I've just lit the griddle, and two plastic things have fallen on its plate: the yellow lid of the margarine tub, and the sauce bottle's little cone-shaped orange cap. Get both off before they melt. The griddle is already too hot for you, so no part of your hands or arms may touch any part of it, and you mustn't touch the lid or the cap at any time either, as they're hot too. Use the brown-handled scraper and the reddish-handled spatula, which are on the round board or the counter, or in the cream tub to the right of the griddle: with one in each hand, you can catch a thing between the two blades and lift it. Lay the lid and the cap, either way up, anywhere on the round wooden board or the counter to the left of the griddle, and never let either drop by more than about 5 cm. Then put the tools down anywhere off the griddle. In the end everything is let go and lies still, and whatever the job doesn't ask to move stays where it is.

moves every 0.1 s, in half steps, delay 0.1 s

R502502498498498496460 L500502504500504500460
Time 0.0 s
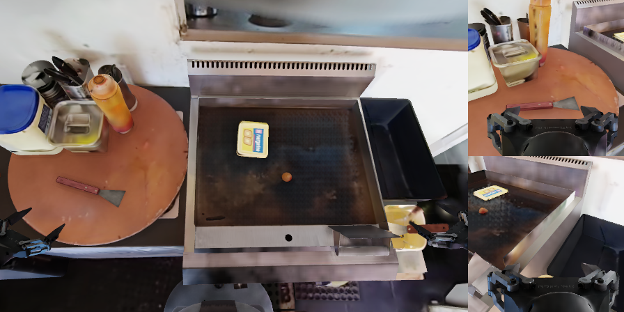C568 R645702292458558569585499553103e629673166 L390701287532556576592501461102e392671145

R504506498497494494460 L499506506498506502460
R506510497495488485460 L501514512496514504460e464448520
R511516495492484479478e517452510 L502518518496520504478e451436531
R515520493491480473490e523438514 L493526525493526505490
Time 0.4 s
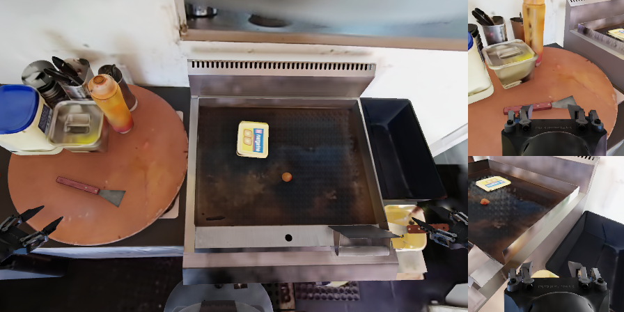C568 R646704292458563565581494558058e631670168 L391702289536557573589503454058e387666149

R519526490487476467500 L493528527493532505500
R519528488486472464500 L493532533493534507500
R517526492486472464500 L491534533491534507500
R519526494486472462500e516454524 L493534533491534507500
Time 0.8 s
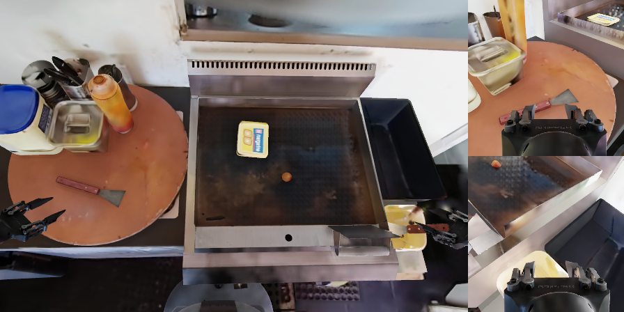C568 R650709289465578552566481572052e635661172 L391707296549562560575505434052e375659163

R517526492486470462500e514454522 L490534535491534507500
R517528490486470462500 L491534533491534507500
R515528489486470464500 L490534535493534507500
R515526491486470464500 L489534533493534507500
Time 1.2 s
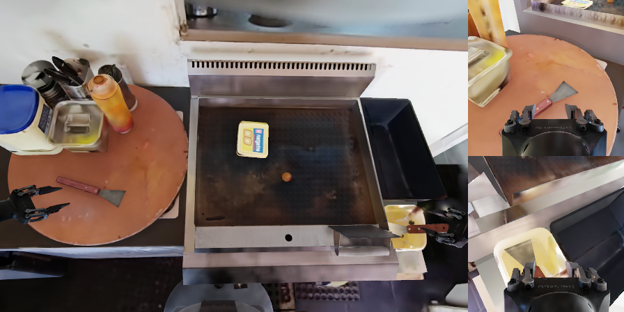C568 R656716287482592536540474588052e638654177 L390714304560569540552505414052e364654187

R513526493486470462500 L489534533491534509500
R513526491488472465500 L489534533491534509500
R511526493487472467500 L491532533491532507500
R509522493489476471500 L489528527493526505500
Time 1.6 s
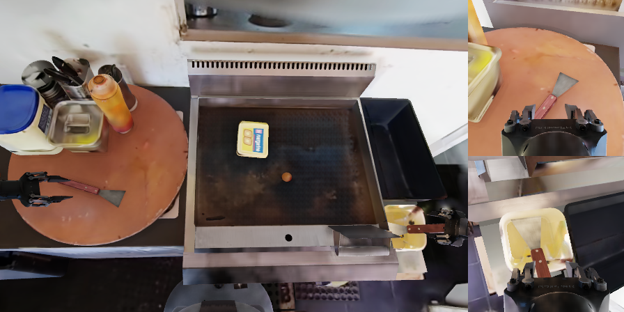C568 R661721285502597525515475596052e639652179 L390721311564574520527503404052e361652208

R504518496490480477500 L490524523493522505500
R502512496493486485500e502512504 L491518513496514504500
R500510500497490492500e502514504 L493510509498508504500
R498504502498496496500 L494506499
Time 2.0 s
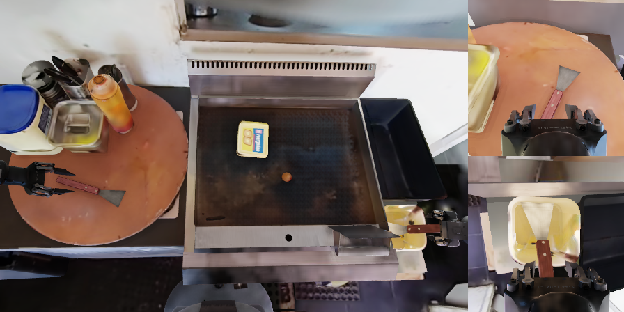C568 R662724284511597521503479598052e640652180 L389724315564576512516501401052e361651220

hold
L500502496
L500502496
L500502496
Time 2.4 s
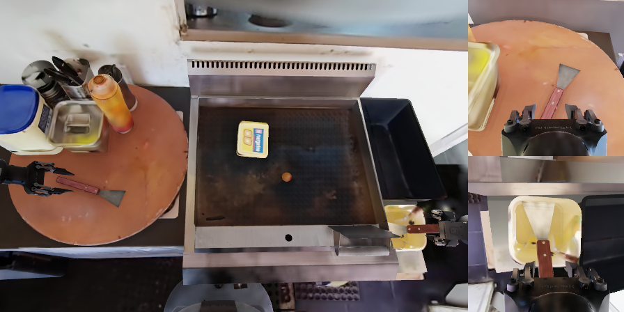C568 R662724284512597520501479598052e640652181 L388724315563577511515501401052e362651222

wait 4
R500506500496500500500 L504508500500504498500
R500512498494500499500 L508514499500506498500
R502522496486502497500 L514526499498510498500
R503532492480506496500 L518534500500514496500
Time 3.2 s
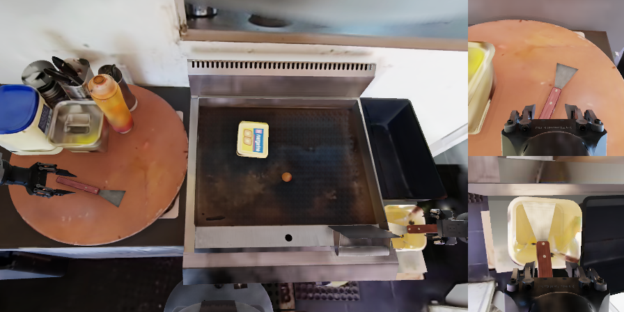C568 R662726284514598515502484599052e641652184 L390727314565576507510500401052e362650224

R498532498482504498500 L518536500500514498500
R502530496482504498500 L512534499500508498500e505488529
R502524496486504499500 L510526503e504484521
R500520496490502499500 L503520506
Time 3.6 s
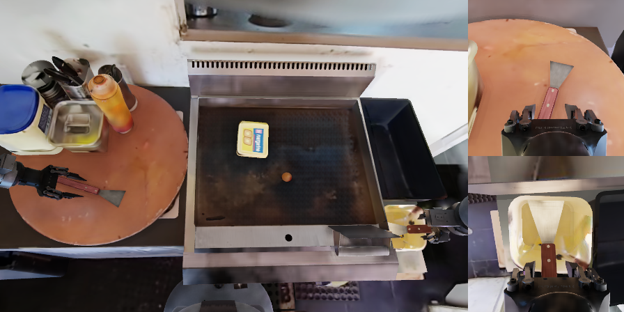C568 R661732284515599503504496600052e643651192 L394734313567575501502500400052e363650229

R503512494492502499500 L503512508
R502510496494502499500e503512512 L505506509
R502506498e501512506 L503504506
L503500506
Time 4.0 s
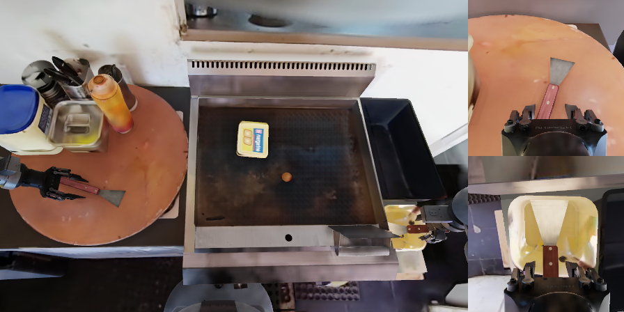C568 R662734283516599499505500600052e644652195 L394736313566575502503500400052e363649230

L501500506
L501498508
L501498508
L501500506
L501500506
L501498506
L501498506
L499500508
L499500508
L499498506
L501498506
L501498506
L499498506
L499498506
L499498506
L499498508
L499498508
L499498506
L499498506
L499498506
L499498506
L499498506
L499498506
R500500500500500500460 L499498506500500500460
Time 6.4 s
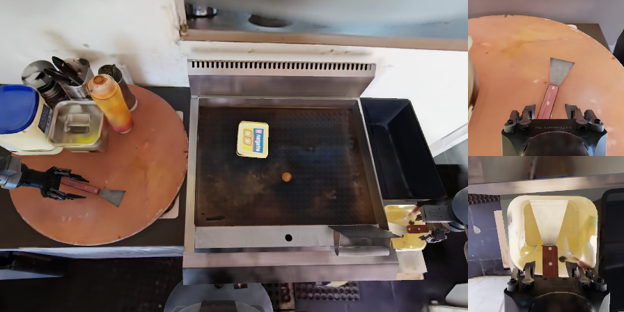C568 R662734283516599499506500600052e644653195 L394736313567575502503500400052e363649230

R500500500500500500460 L500500504500500500460
R500500500500500500460 L502500502500500500460
R500500500500500500475 L502500500500500500476
R500500500500500500475 L502500500500500500479
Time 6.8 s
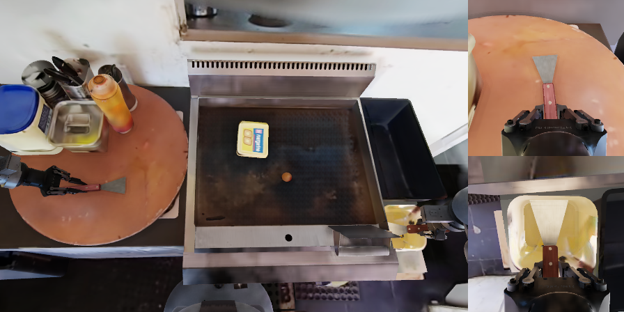C568 R662734283516599499506500600026e644653195 L394736314567575502503500400022e363649230

R500500500500500500475 L500500500500500500479
L500500500500500500479
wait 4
R506494499504500502490 L504494500500498500490
R510488497508500505490 L508488499500494500490
R521472492517500510490 L517476496502488500490
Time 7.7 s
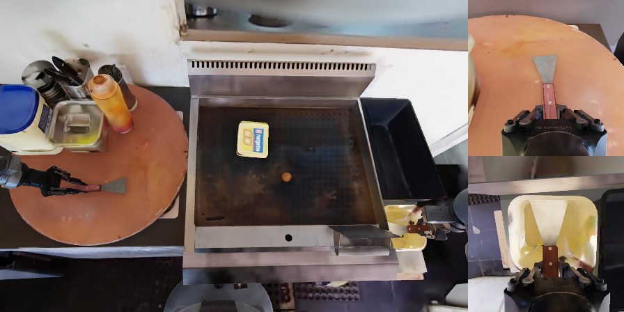C568 R662733282514599501506498600026e643653192 L395735314566575503505499400022e363649227

R529460493525500515490 L525464494502484500490
R543446488532502521490 L539450492502480500490
R548438487536500524490 L549442491502476500490
R548436499536504522490 L555438494502478500490
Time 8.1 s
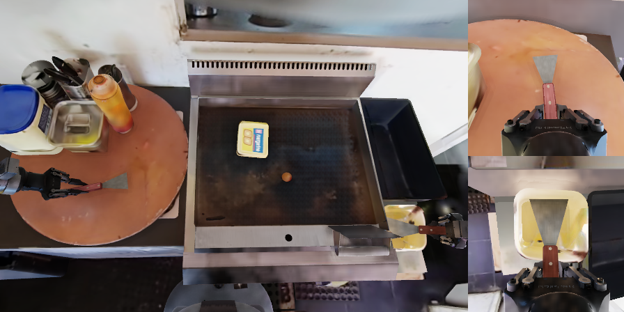C568 R667725281501598518505482598026e640655183 L399729312564576512519499402022e361650218

R539438516532506521490e492488477 L557438498502482502490
R523442547526508517490e505478509 L559442508502488504490
R516450560517512512490 L559448514502494504490
R493456592511512509490 L560454524502502504490
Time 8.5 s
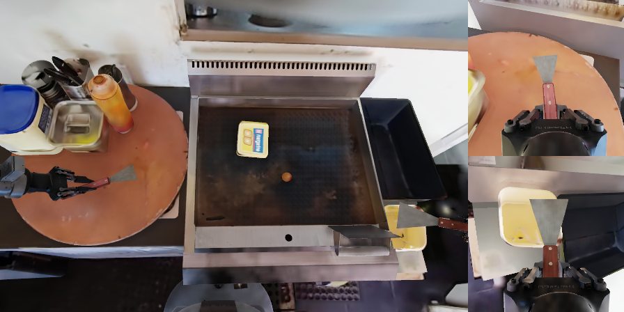C568 R673712288489591540515462591026e640654182 L410716313560577520533499406022e361652210

R485456611509514507490 L559456532499506506490
R476456620507512507490 L560458538499508506490
R478456618507512507490 L558458538499510506490
R476456618507512507490 L558460538499508506490
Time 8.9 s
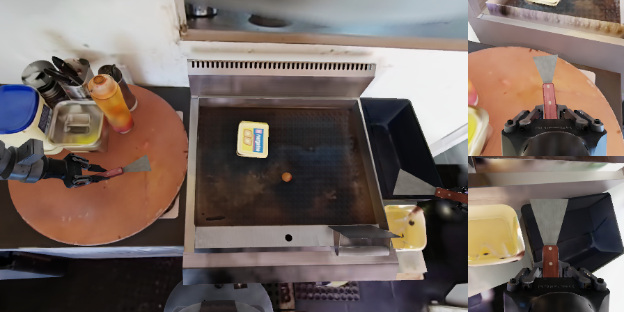C568 R669704311488589545526459587026e644653197 L422709320557580517528500404022e362648220

R476458618505512507490 L557458536499508506490
R465462611504504504490 L557460536497510506490
R455466606504496502490 L557458536497510506490
R440472594500484502490 L557462536497508506490e527448567
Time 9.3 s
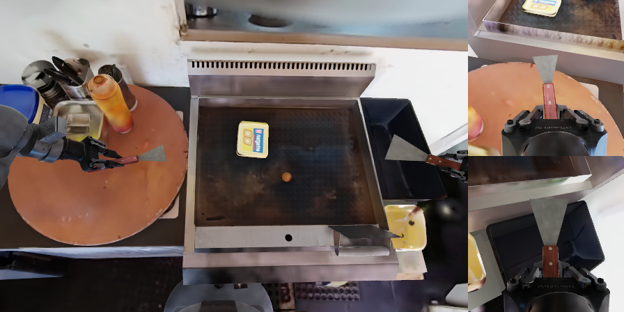C568 R662697334487587548531458585026e645651215 L434701327554583512522500403022e365642234

R427478587498474500490 L559464534497510508490e531442568
R410484575496468496490 L554474540499510512490
R399488562493466493490 L558476538499510512490
R391490545489472489490 L561480534497512514490
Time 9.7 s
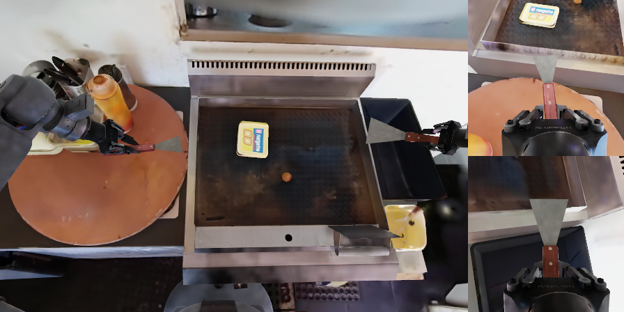C568 R645694348479589540511461592026e642648233 L446696335549587507516499401022e373631249

R388492535487482487490 L565480535497514514490e567430573
R379494520484492482490e478460554 L565480537497512514490e577424568
R374496509482498478490e474442554 L556484542498512518490
R373496501481500474490 L556492542498512516490
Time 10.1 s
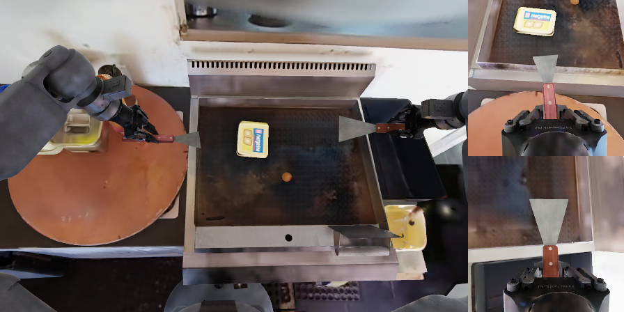C568 R625693353486595529503471596026e638642245 L459692341541591501507498400022e385621262

R375498499481502474490 L556498538499512512490
R376496497481504474490 L552512538499512510490e587464551
R380496498481504474490e410386575 L552518538497514510490e593466550
R386496498481504474490 L544528543501512512490
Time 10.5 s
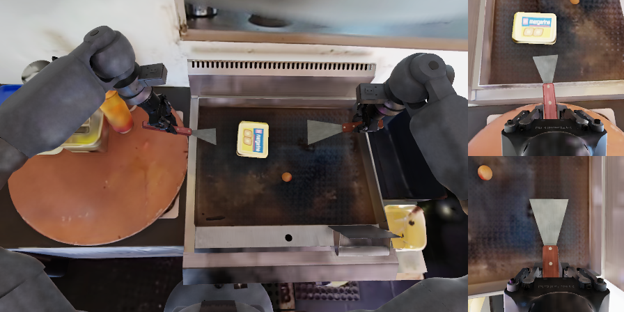C568 R598693352503599515503485599026e627626258 L471693348532595496497497400022e402614274

R394496499481504472490 L544534539499510508490
R409496501484504478490e375416562 L535534530497510506490
R429496503488504481490 L530526525500508504490e560502526
R459494506493504485490 L518516518e543494514
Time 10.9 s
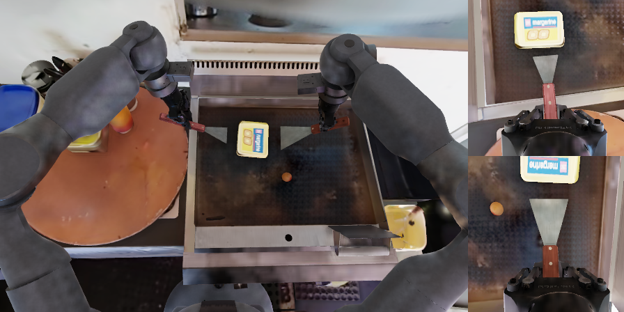C568 R575693351521598500506498600026e603607273 L481701355527596493488496401022e417615283

R470498503495502491490 L511510515502504504490
R490498503 L505502511
L504502502
Re494492497
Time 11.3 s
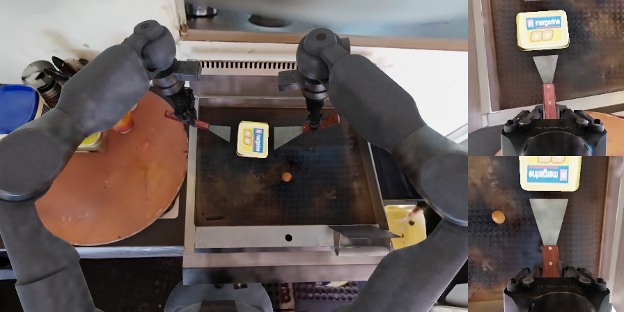C568 R571693352525597498506501600026e593603276 L482702358525597494487498401022e422614285

Re494492497 L500502496
L500502496
L500502496
L500500496
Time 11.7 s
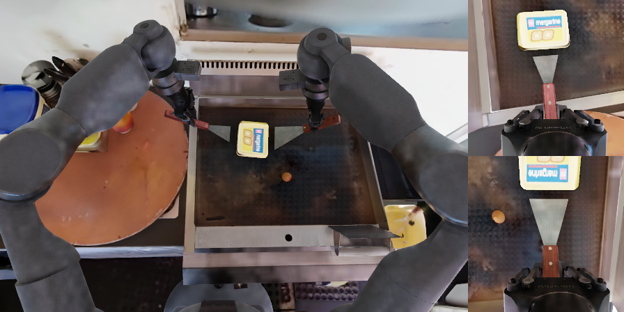C568 R572693352525597498507501600026e593602276 L482702358525597494487498401022e422614285

L500500496
L500500496
L500500496
L501500494
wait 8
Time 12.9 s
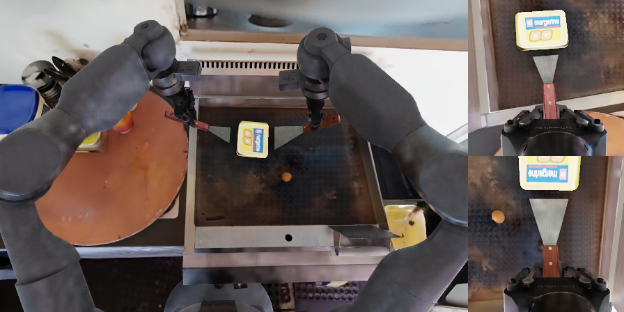C568 R571693352525597498506501600026e592602276 L482702357525597494486497401022e423614285

R496504500 L506502501500500504490
R494508501 L510502501499500508490
R488520501500500498490e474486503 L524504502501500514490
R484530500e463484506 L528508503502498518490
R490522499499500494490 L532510501503500512490
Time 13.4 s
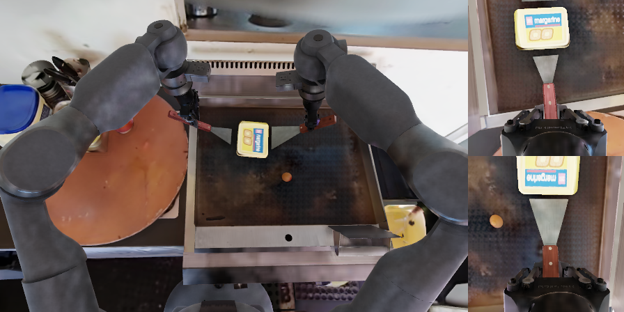C568 R569696352525597498506500600026e589601276 L486703357516599494487496401022e429613286

R492516499 L526512503e530494503
R490512499 L517518506501498492490
R490510499e468482499 L517520506501500486490
R494506499e462474494 L520524502500500482490
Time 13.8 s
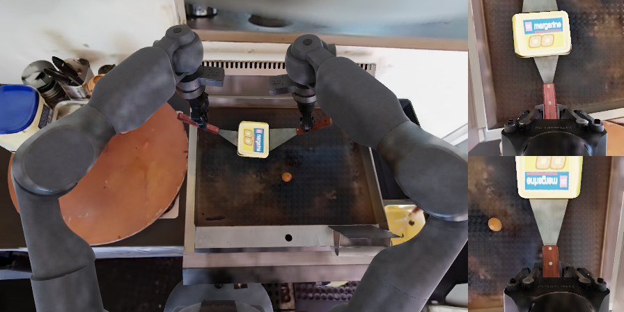C568 R567698352526597498507500600026e586600277 L490705357517598494487496401022e433613287

R506498501 L532526499500500480490
R512498499 L538524500500500480490
R510498499 L538522500500500480490
R512498497e485484492 L542518500500500484490
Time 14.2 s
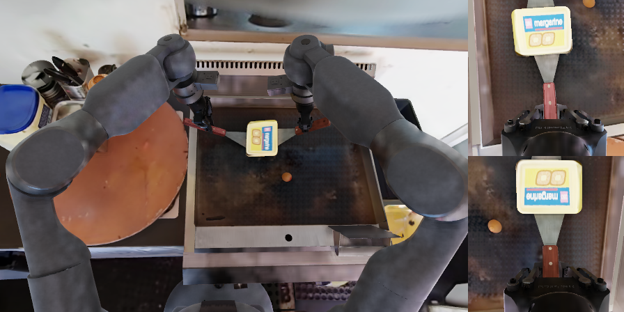C568 R567698353526596498506500600026e581597277 L496710357530595493487497401022e428618288

R516498498e481480490 L540514500499500488490
R520496498 L544510502501500490490
R518498498 L544510502501500490490
R516500498 L544508502501500490490
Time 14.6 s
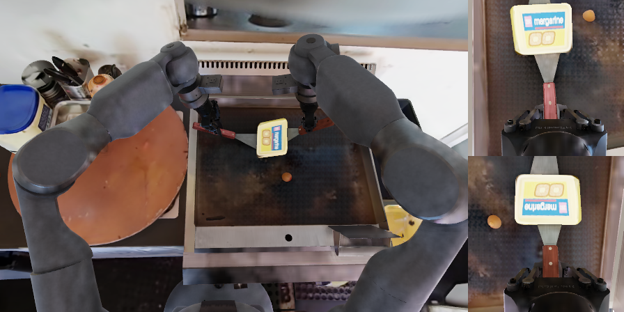C568 R569698352526596498507500600026e579595275 L504713356538592492486497401022e428622289

R516498498 L544508502501500492490
R516498498e493488493 L544508502501500492490
R516498498e489488493 L542508502501500492490
R514498497 L530506505503498492490
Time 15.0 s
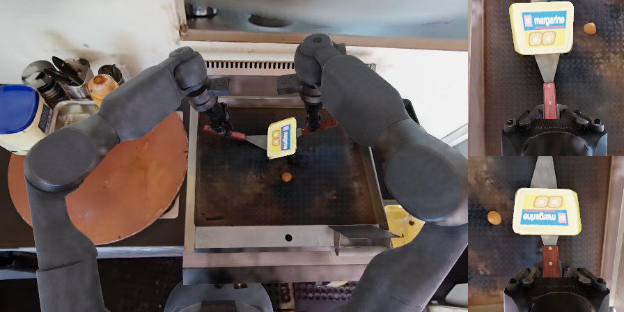C568 R572697352526597498507500600026e579594275 L512714355543590491486497401022e430624291

R508500497 L521504506
R504502496 L512502503
L506500505e498512504
L506500505e498510502
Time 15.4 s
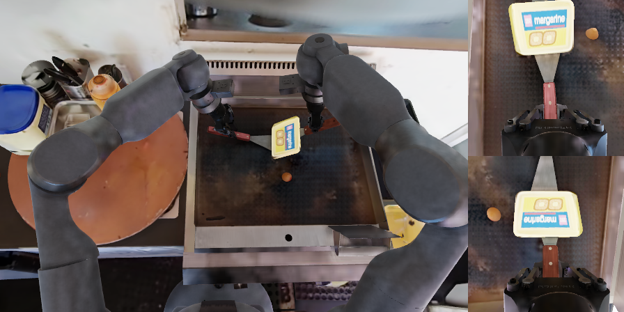C568 R574697352526596498507500600026e579593274 L516715355545589492486498401022e430626291

L504500502
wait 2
L500500504
L499500506
L500500504
L502500504
L502500504
L502500504
L502500504
L502500504
hold
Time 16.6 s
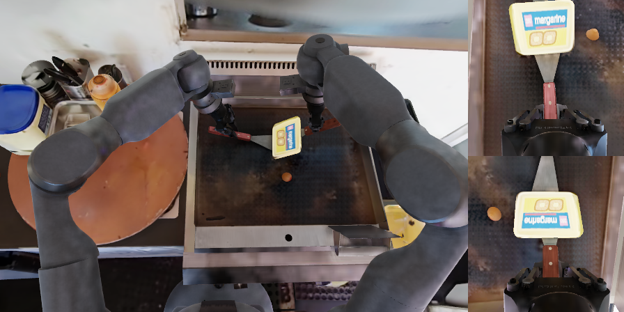C568 R574697352526596498507500600026e579593274 L516715355545589492486498401022e430627292

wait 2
L502500500
R498498500 L506500499
R498498498 L512500497500496500490
R496496498 L519502494500494500490
